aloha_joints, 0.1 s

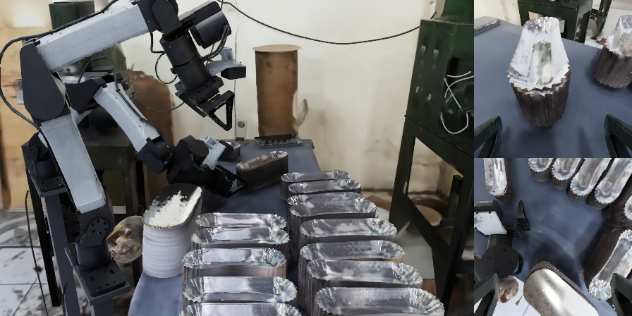R joints -14 78 98 -85 -7 -10, 273 -307 295, 45 2 -89, -2 -100 -3, 98. L joints -60 139 95 10 -56 -30, 411 -164 61, 95 3 -31, 3 -100 1, 89. Camera -151 -1054 554, 50 78 -38, 84 -54 0
[-1.039, 2.434, 1.652, 0.178, -0.982, -0.531, 0.90, -0.240, 1.355, 1.706, -1.476, -0.122, -0.182, 1.00]

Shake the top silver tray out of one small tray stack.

[-0.966, 2.580, 1.701, 0.446, -0.986, -0.350, 0.90, -0.240, 1.355, 1.706, -1.476, -0.122, -0.182, 1.00]
